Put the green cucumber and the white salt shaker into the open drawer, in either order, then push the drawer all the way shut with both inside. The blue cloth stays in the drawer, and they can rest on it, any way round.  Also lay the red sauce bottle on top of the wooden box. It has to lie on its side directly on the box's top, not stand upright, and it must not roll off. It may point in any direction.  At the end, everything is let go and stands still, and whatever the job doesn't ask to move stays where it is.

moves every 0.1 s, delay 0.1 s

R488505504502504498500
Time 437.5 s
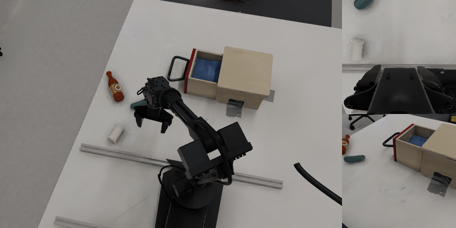C563 R488687341488598486403492524056

R475509510505507497500
R462515514508511493500
R454519515509515489500
R461516510506508492500
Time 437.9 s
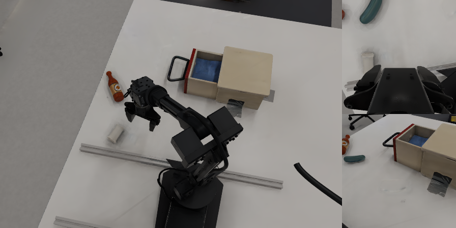C563 R476691347497600496412499548056

R471513505503501496500
R485507503
R493503501
R496501501
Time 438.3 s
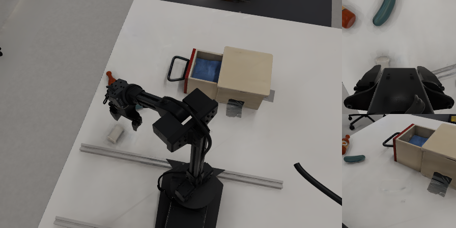C563 R470695348501600497414503550056

R496500502
R496500501
R496500501
R498500501
hold
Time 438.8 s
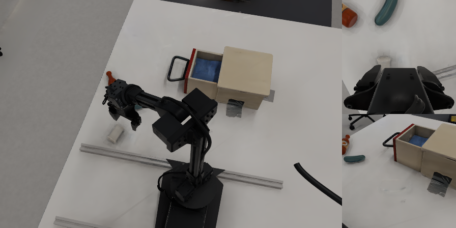C563 R469695348501600498413502549056

hold
hold
R491510497
R482519495
R478531491
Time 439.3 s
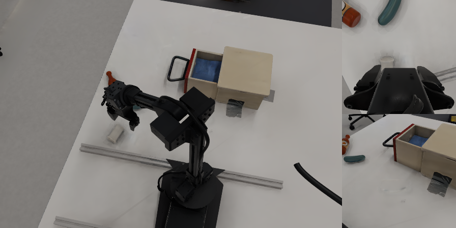C563 R466698348500600499413500550056

R478539490
R488534492
R497526495
R501512499
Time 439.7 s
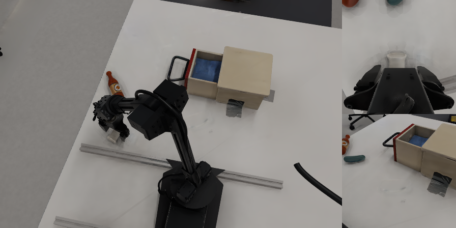C563 R459710346500600500413500549056

R502505499
hold
hold
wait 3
R501500499500500499460
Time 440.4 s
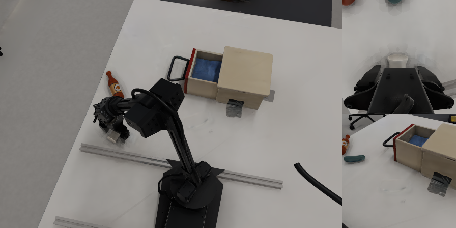C563 R459711346500600499413501549056

R501500500500500500460
R500500500500500500460
R500499500500500500477
R500500500500500500478
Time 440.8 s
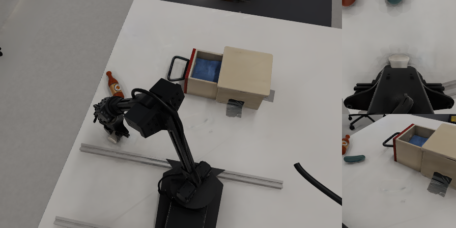C563 R460711346501600499413501549023

R500500499500500500478
R503488501500501500490
R505476503500503500490
R523466515500511500490
R540460527501518501490
R553465536502526502490
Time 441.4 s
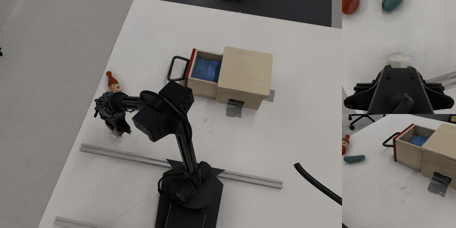C563 R466701350501600500418501558023

R559471537501532501490
R562477537500534500490
R563479538501536500490
R563480539501537501490
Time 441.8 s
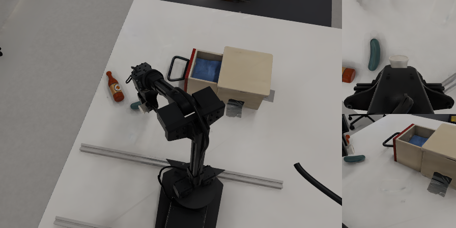C563 R489693365501600499450501587023

R564481538500536501490
R565483538500534500490
R564486537500532500490
R554501529499525501490
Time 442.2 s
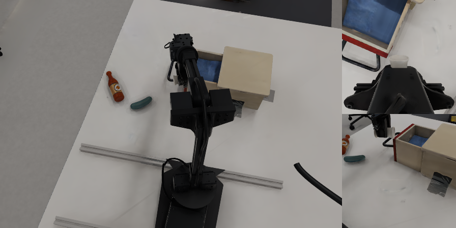C563 R514684381502600502493498600023

R546513524499519501490
R527529513498513501490
R514539506499508501490
R505533502499504501490
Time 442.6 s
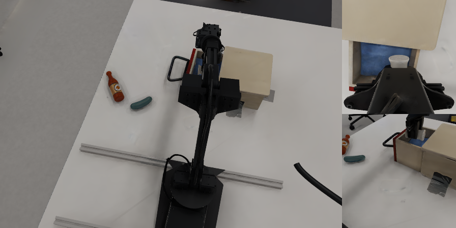C563 R527693388502600501512499599023

R501524498
R500511499
R499503499
hold
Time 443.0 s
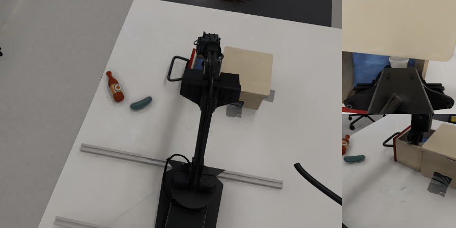C563 R527699388502600499512501599023

hold
R499501499500501501514
R500501499500501501509
R500500500500501500506
hold
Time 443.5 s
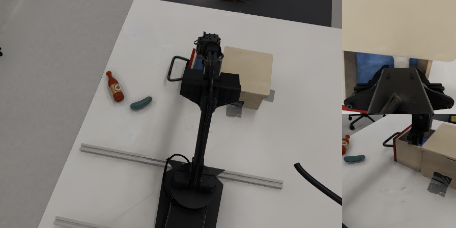C563 R527699389502600502513498599032

hold
hold
R499489499
R499479499
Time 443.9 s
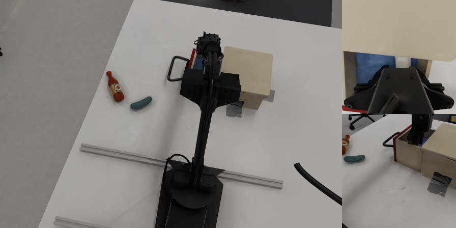C563 R527699389502600501513498599031

R492472496499496500500
R486465496501491500500
R468473490501482500500
R452484487502475500500
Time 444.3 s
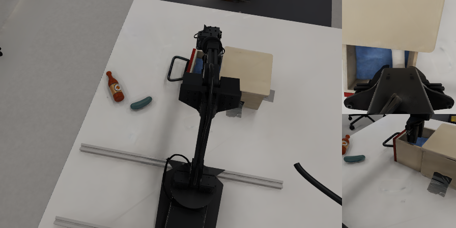C563 R523689386501600499506501600031

R441495483502470500500
R439502482502468500500
R447505485502473500500
R455506488502479501500
